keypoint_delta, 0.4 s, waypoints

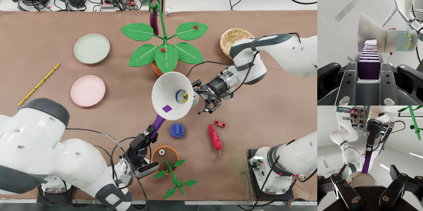R 129 752 280, -78 -12 -61, 61 5 -79, 83. L -27 699 172, 50 -67 55, 61 72 33, 23. Camera 1053, -1 94 35, 100 1 0

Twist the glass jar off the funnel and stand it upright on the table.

R514515496517428528503410529 L523482501491477480519511495
